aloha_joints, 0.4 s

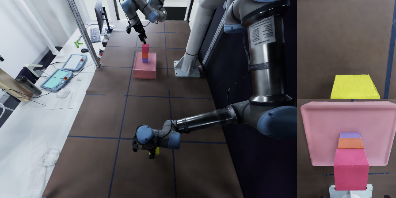R joints 43 -20 82 -137 139 44, 441 8 321, -45 0 -90, -2 -100 1, 87. L joints -78 -78 -82 -110 -137 -8, 351 877 82, -17 0 -98, 2 -100 0, 54. Camera 380 1057 921, 2 -57 -82, -100 -4 0
[-1.363, -1.356, -1.426, -1.928, -2.395, -0.144, 0.62, 0.759, -0.353, 1.423, -2.392, 2.422, 0.760, 1.00]

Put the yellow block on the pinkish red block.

[-1.371, -1.354, -1.433, -1.915, -2.395, -0.135, 0.17, 0.761, -0.350, 1.423, -2.393, 2.423, 0.759, 1.00]
